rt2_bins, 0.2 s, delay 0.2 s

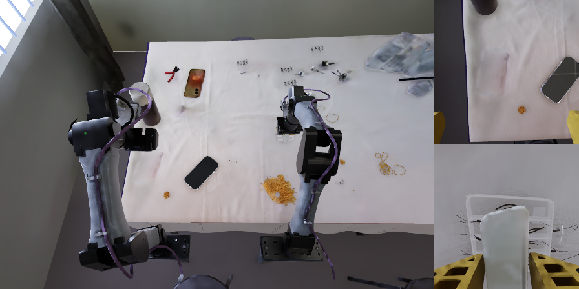R 461 -260 33, 13 -1 -99, 4 -100 2, 31. L 270 271 312, 46 -1 -89, -3 -100 0, 92. Camera -82 14 950, 46 2 -89, 1 -100 -1

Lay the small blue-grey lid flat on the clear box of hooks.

0 128 128 128 128 128 129 199 128 128 128 128 128 128 0
